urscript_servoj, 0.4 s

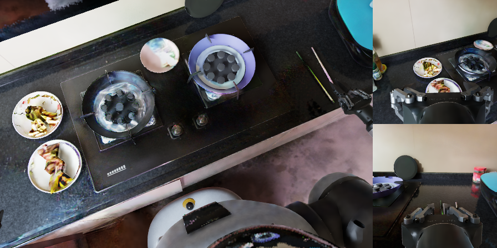R joints -121 56 72 87 47 15 -42, 282 -592 85, 97 8 -25, 8 -100 0, 19. L joints 143 -53 -112 -121 -53 33 53, 296 453 276, 74 -33 -58, -40 -92 2, 102. Camera 112 21 952, 26 -11 -96, -40 -92 0
servoj([-2.1074, 0.9826, 1.2538, 1.5205, 0.8276, 0.2564, -0.7393]) # right
rq_move(207) # right
servoj([2.5008, -0.9238, -1.9619, -2.1186, -0.9254, 0.5830, 0.9172]) # left
rq_move(0) # left

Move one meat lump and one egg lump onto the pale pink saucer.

servoj([-2.0176, 0.9842, 1.1717, 1.3950, 0.7944, 0.3305, -0.7539]) # right
rq_move(211) # right
